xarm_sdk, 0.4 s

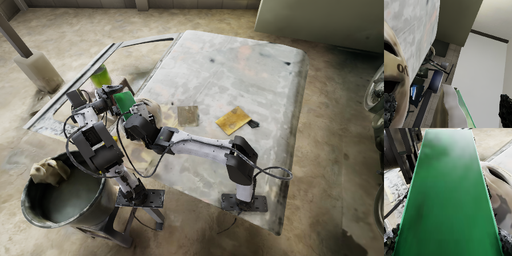R 246 244 253, 70 55 -46, 53 -83 -20, 74. L 384 328 246, 71 -69 -13, 26 9 96, 92. Camera -192 -3 935, 52 2 -85, 5 -100 1
right.set_servo_cartesian([246.1, 243.9, 252.8, -156.5, -60.2, 11.8])
right.set_gripper_position(669)
left.set_servo_cartesian([383.7, 327.6, 245.5, 97.8, 14.1, 47.6])
left.set_gripper_position(828)

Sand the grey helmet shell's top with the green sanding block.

right.set_servo_cartesian([249.3, 245.0, 242.6, -159.9, -59.4, 14.1])
right.set_gripper_position(545)
left.set_servo_cartesian([376.7, 323.3, 216.8, 99.5, 16.2, 48.5])
left.set_gripper_position(850)
